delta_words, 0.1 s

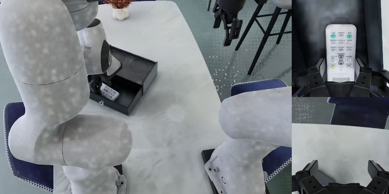R 247 497 616, 1 100 0, 18 -1 -98, 85. L -175 782 619, 0 100 0, -59 0 -81, 52. Camera 816, 0 81 59, 100 0 0

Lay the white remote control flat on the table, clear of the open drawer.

L right 0 tipaway 0 close 4
